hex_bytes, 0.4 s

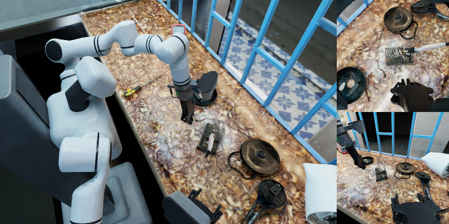R 112 616 149, 53 60 60, 76 -2 -65, 62. L 85 662 460, 20 98 -7, -42 3 -91, 12. Camera 754, 0 80 60, 100 0 0

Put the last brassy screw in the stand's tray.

done
